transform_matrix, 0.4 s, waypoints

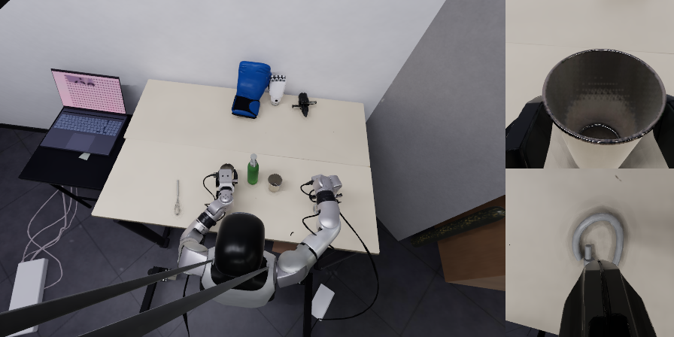R 306 -288 59, -3 0 -100, 41 -91 -2, 0. L 405 119 64, 94 12 -31, 13 -99 0, 58. Camera -96 -24 1053, 47 3 -88, 11 -99 2
right matrix: 0.911 0.412 -0.034 0.306 0.412 -0.911 0.003 -0.288 -0.030 -0.017 -0.999 0.059; gripper: 0.000
left matrix: 0.310 0.127 0.942 0.405 0.041 -0.992 0.120 0.119 0.950 0.001 -0.312 0.064; gripper: 0.058

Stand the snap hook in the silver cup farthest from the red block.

right matrix: 0.913 0.407 -0.038 0.303 0.407 -0.913 -0.010 -0.294 -0.039 -0.006 -0.999 0.058
left matrix: 0.311 0.120 0.943 0.403 0.034 -0.993 0.115 0.117 0.950 -0.003 -0.313 0.061; gripper: 0.017
